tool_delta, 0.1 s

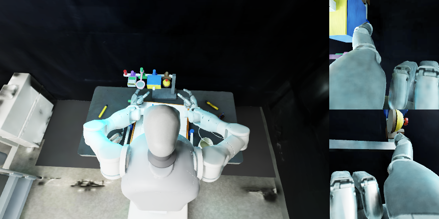R 125 1119 731, -85 -1 53, -45 -53 -72, 94, tips -63 -46 199, -60 -160 198, -24 -78 97, -3 -79 92, 16 -86 81. L -133 1143 765, 81 -4 58, -48 53 70, 96, tips -59 48 195, -61 161 194, -24 80 99, -4 81 93, 14 86 82. Camera 1281, 1 88 47, 100 -1 0

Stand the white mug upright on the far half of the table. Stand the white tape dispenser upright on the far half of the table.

R505505490499505497500 L504495488499504502500
